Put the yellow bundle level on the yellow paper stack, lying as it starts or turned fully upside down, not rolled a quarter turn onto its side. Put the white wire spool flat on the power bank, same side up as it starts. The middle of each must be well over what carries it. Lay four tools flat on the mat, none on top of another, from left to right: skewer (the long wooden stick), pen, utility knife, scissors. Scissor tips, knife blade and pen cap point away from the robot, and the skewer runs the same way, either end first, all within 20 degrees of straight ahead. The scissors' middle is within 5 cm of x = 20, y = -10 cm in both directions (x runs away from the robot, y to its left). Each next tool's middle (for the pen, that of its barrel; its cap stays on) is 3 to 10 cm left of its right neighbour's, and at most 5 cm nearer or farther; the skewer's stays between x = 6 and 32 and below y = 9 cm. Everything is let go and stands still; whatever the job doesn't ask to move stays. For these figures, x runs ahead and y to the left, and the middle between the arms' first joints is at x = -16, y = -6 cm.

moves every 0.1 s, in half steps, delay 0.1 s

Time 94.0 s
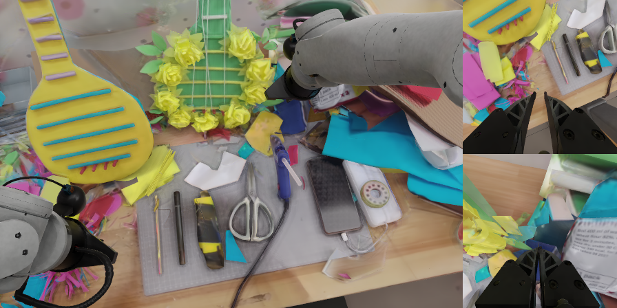C567 R535698370489596525592500540000e570578304 L447676283503599514597500477020e397571224

R501516498e477502502
R503510497
R505508497
R503506497
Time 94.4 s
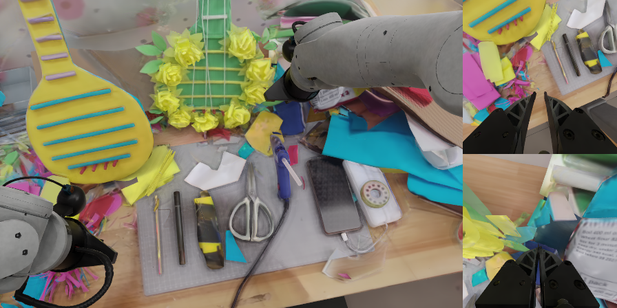C567 R535700370489596525592500540000e568578305 L447676283503599514597500477020e397571224

R503506497
R503506497
R503506497
R503506497
R503506497
R503506497
R503506497
R503506497
R503506497
R503506497
R509506498
R515506500
R518504501
R522504502
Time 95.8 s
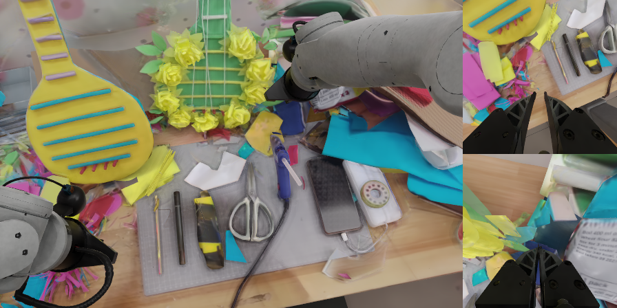C567 R535700370488596525592501540000e568578305 L447676283503599514597500477020e397571224

R526504503
R528504503e494494500
R530504504e490494499
R530504504
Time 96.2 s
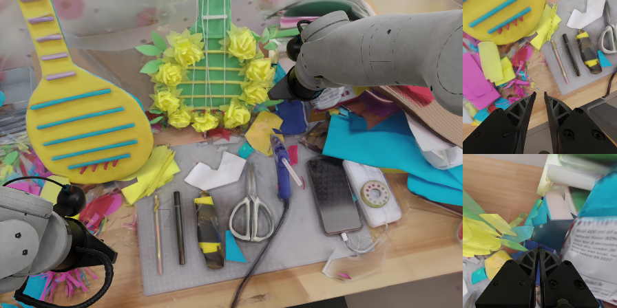C567 R536700370487596525592503540000e568578305 L447676283503599514597500477020e397571224

R524506504
R520506503
R520506501
R518506501
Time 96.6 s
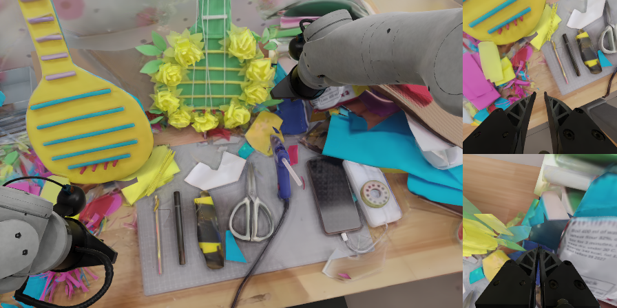C567 R537699371487596525592502540000e567578305 L447676283503599514597500477020e397571224

R518506501
R518506501
R518506501
R518506501
R518506501
R518506501
R518506501
R518506501
R518506501
R520506503
R524504504
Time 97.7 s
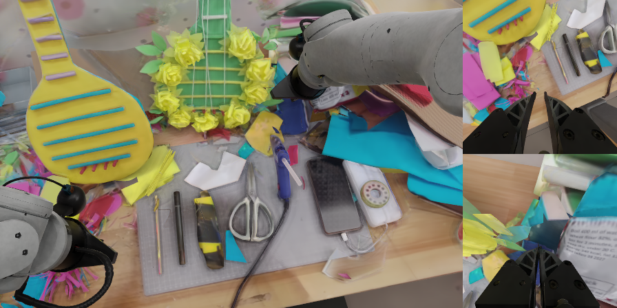C567 R538699371487596525592502540000e567578305 L447676283503599514597500477020e397571224

R525504508
R526504511
R526504511
R526504513
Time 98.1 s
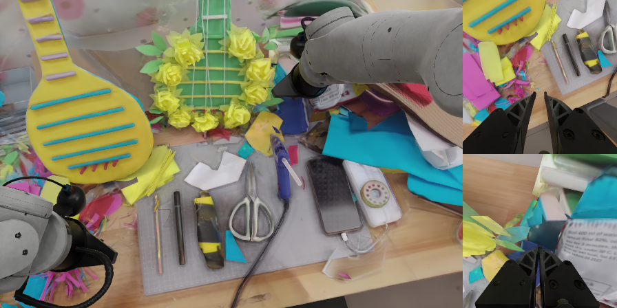C567 R538699372486596524591503540000e567578305 L447676283503599514597500477020e397571224

R524504510e492500500
R525504508e492500500
R525504508503500495500
R523504508503502495500
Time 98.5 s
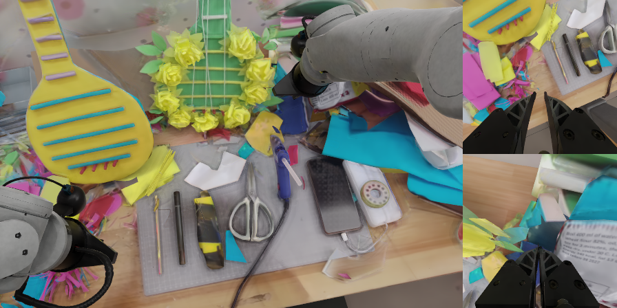C567 R538699372486596523591503541000e566578305 L447676283503599514597500477020e397571224

R523506508503502495500
R523506508503502495500
R523504506503500495500
R523504506502500494500
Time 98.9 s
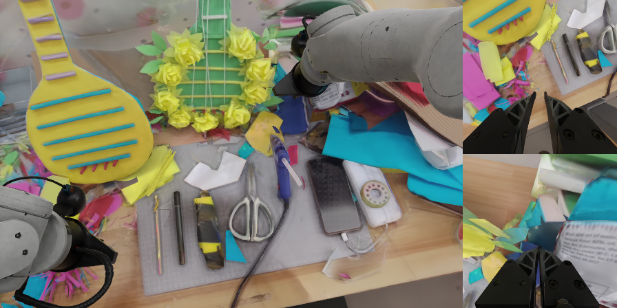C567 R538699372486596524591503540000e566578305 L447676283503599514597500477020e397571224

R523506506
R523506506
R521506506
R522506504
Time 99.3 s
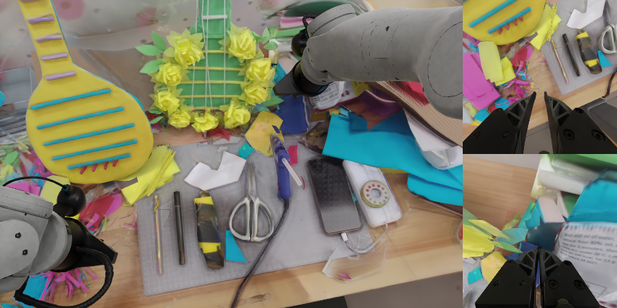C567 R538699373486596524591503541000e566578305 L447676283503599514597500477020e397571224

R522506504
R522506504
R520506503
R520506503
